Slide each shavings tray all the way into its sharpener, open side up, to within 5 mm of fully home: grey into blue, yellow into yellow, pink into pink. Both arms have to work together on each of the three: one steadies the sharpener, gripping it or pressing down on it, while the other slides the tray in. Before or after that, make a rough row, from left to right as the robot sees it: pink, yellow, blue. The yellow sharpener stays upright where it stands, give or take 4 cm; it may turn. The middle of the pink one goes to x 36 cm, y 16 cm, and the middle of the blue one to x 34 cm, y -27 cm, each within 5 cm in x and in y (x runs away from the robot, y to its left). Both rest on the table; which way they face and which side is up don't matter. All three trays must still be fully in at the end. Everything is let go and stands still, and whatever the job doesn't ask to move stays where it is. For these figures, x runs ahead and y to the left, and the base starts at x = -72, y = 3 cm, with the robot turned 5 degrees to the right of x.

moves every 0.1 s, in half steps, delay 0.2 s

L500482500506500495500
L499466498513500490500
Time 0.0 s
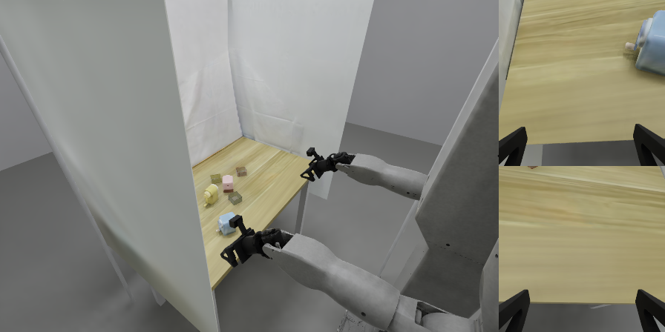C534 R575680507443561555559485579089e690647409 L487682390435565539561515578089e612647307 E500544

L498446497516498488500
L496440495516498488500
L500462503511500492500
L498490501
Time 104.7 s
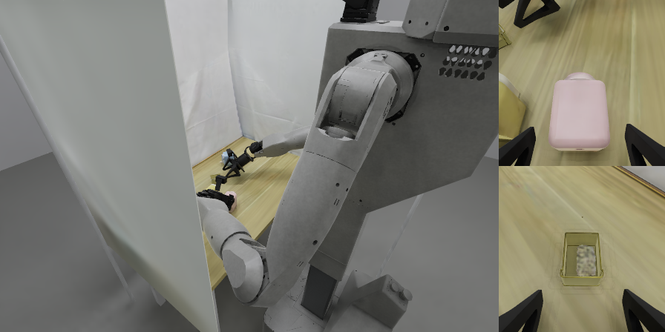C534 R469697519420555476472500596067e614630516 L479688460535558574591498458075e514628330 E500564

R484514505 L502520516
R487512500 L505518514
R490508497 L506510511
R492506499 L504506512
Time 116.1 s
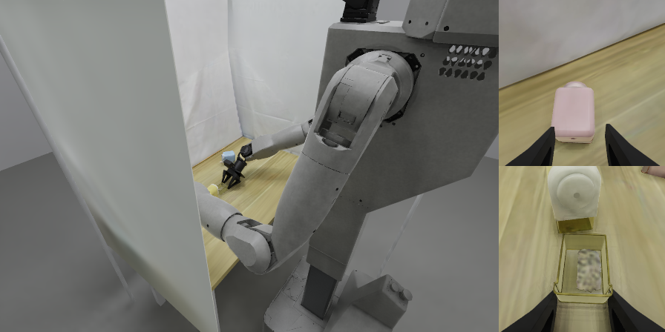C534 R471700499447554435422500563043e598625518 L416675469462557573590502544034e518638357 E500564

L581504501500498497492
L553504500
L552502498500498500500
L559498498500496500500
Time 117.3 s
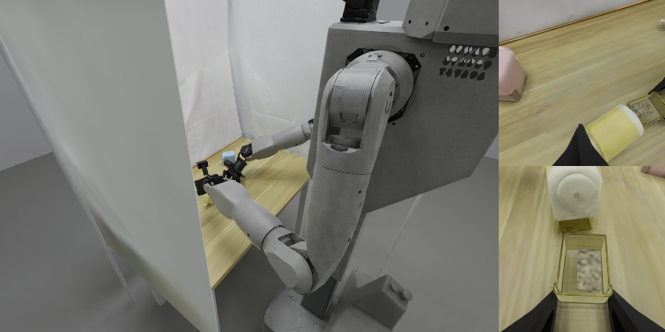C534 R471700499447554435422500563043e598625518 L453675470460558571587500549000e544643348 E500564

L520498500498498501500
L518494501
L522498503
L518502501
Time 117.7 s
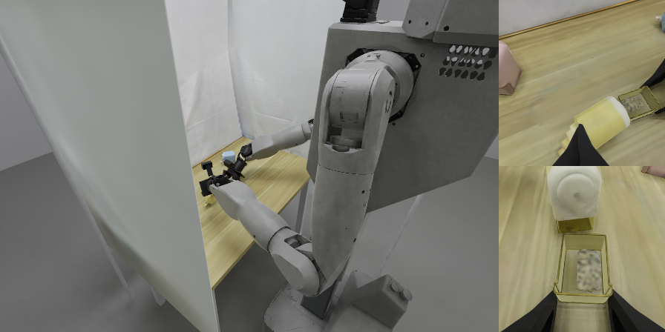C534 R471700499447554435422500563043e598625518 L456675469459558570587501550000e548644348 E500564

L516500498
L516500501
L513500500
L508500501
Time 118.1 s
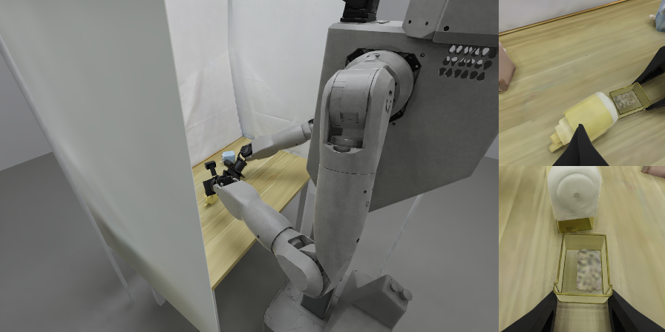C534 R471700499447554435422500563043e598625518 L460675469459558570587501550000e550644347 E500564

hold
hold
hold
hold
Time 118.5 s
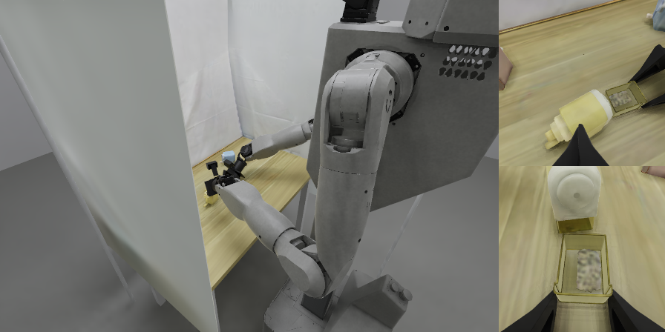C534 R471700499447554435422500563043e598625518 L461675470459558570587501550000e551644347 E500564

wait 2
L490512513
L484520525
L482518526
L481508522
L484510515
L490514513
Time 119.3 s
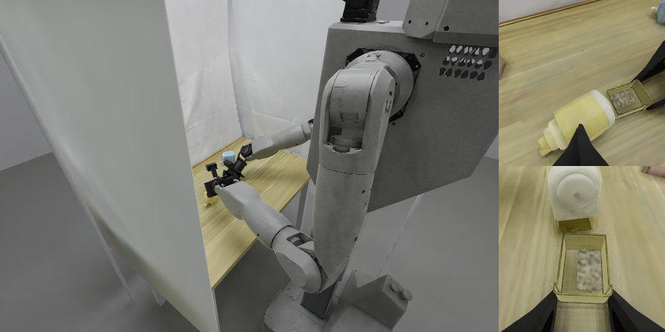C534 R471700499447554435422500563043e598625518 L460680473460559570587500550000e550645350 E500564

L493508508
L495504506
L495506504
L497506502
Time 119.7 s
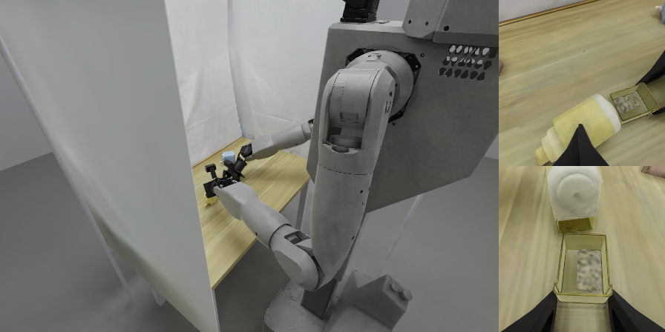C534 R471700499447554435422500563043e598625518 L458682474459559570587501550000e549645352 E500564

L498510501
L500514500
L500516500
L500514497
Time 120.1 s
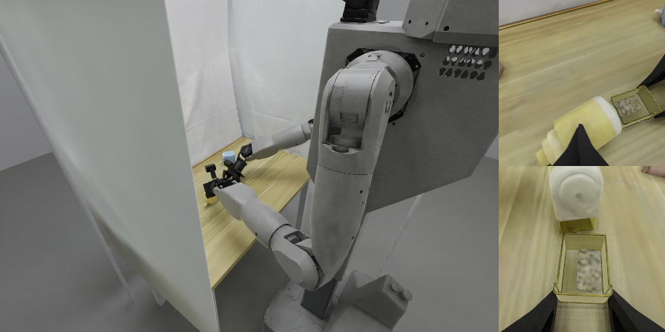C534 R471700499447554435422500563043e598625518 L458682475459557571587501550000e549645352 E500564

L500512497
L502512496
L502512496
L502512496
L502510496
L502510496
L502510496
R496502498500498497490 L502512496
R492506496 L502510496
R489504496 L502510496
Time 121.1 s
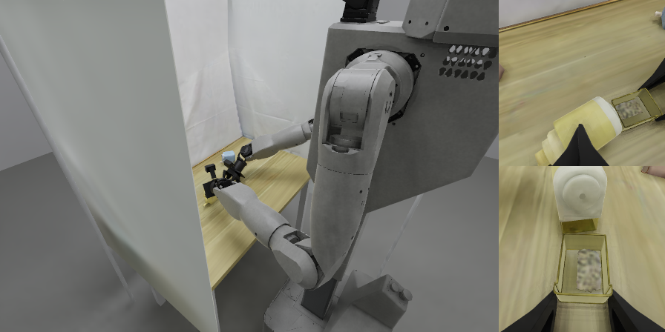C534 R471701499447554435422500563043e598625518 L457682475458557571587501550000e549645353 E500564

R488500491 L502512496
R490504490 L502512496
R492504489 L502510496
R492500486 L502510496
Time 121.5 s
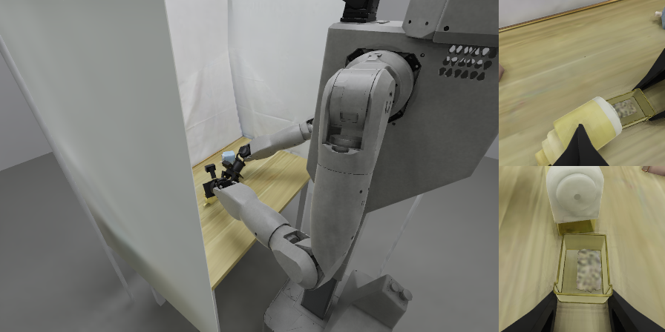C534 R469702498447555435422500563043e595625517 L457682475458557571587501550000e549645353 E500564

R494500485 L502512496
R494500485 L502510496
R494502485 L502510496
R492500483 L502512496
